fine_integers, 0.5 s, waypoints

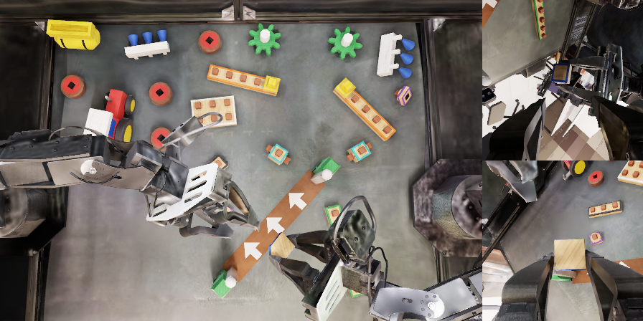R -69 -69 238, 26 78 -57, 63 -58 -51, 31. L -31 -2 289, -35 -76 -55, 26 -64 72, 51. Camera -6 -8 861, 12 1 -99, 0 -100 -1
-6869,-6946,23844,-21703,-6485,-6765,3063,-3112,-241,28929,22005,1103,-5528,5102

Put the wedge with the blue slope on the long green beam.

-7244,-7129,27172,-19923,-7949,-7987,0,-5332,-1691,30584,20815,-36,-5311,5170
